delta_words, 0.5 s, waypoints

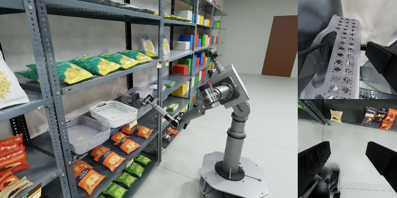R 433 1039 1892, -29 95 15, 38 -3 92, 72. L -164 562 1552, -43 17 89, -8 -99 15, 72. Base. Head 26 32. Camera 615, 0 34 94, 100 0 0

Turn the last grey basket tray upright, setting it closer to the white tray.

R right 0 tipaway 0 L left 11 down 1 away 25 tipaway 0 close 1 B500500500
